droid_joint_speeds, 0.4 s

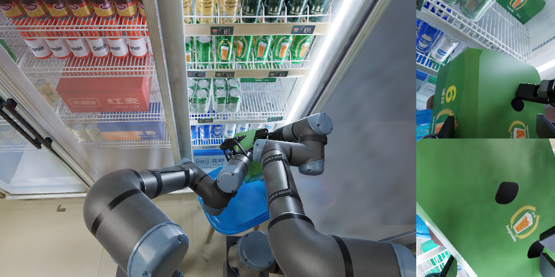R joints -96 -79 -129 -46 115 -170, 422 -273 92, 28 39 -87, 16 88 45, 88. L joints -129 -97 -134 12 101 -59, 384 -211 102, 71 -34 -61, 15 -78 61, 88. Camera -135 -36 984, 54 0 -84, 3 -100 2

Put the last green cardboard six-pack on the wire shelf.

[-0.04, -0.08, 0.08, 0.07, -0.01, 0.08, 0.00, 0.09, -0.07, 0.09, 0.04, -0.14, 0.13, 0.00]
